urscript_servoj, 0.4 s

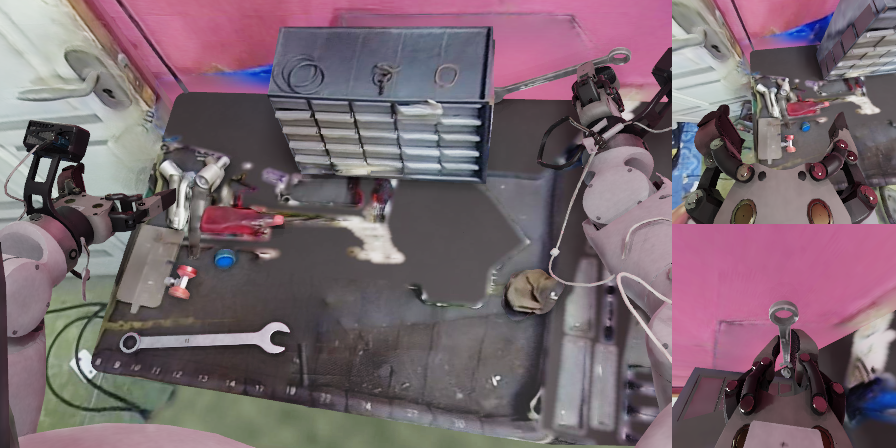R joints -20 -56 -21 -38 66 -28 -18, 690 -353 109, 98 11 -15, -7 -55 -83, 13. L joints 90 -84 -93 -127 77 -6 -65, 450 243 203, 79 -13 -59, -14 -99 2, 121. Camera 103 -191 871, 40 20 -89, 11 -98 -18
servoj([-0.3484, -0.9839, -0.3583, -0.6669, 1.1503, -0.4937, -0.3057]) # right
rq_move(227) # right
servoj([1.5719, -1.4700, -1.6294, -2.2242, 1.3433, -0.1002, -1.1284]) # left
rq_move(0) # left

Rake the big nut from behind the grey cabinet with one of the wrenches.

servoj([-0.3748, -0.9650, -0.2837, -0.6920, 1.2659, -0.5475, -0.2333]) # right
rq_move(255) # right
